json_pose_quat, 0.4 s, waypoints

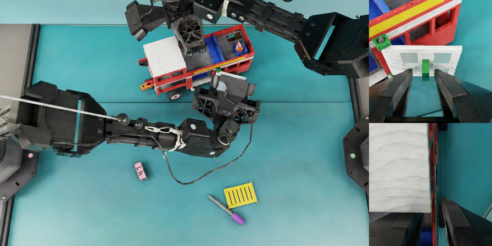R 271 9 104, -3 -5 -100, 95 32 -4, 15. L 177 -95 59, 85 -22 -48, -26 -97 -1, 21. Camera -149 8 809, 29 1 -96, 0 -100 -1
{"right": {"position": [0.271, 0.009, 0.104], "rotation": [0.003, 0.582, 0.813, -0.029], "gripper": 0.015}, "left": {"position": [0.177, -0.095, 0.059], "rotation": [0.063, 0.853, -0.114, 0.505], "gripper": 0.021}}

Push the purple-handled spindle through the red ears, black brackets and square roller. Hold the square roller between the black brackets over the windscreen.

{"left": {"position": [0.167, -0.093, 0.069], "rotation": [0.071, 0.853, -0.113, 0.504], "gripper": 0.022}}
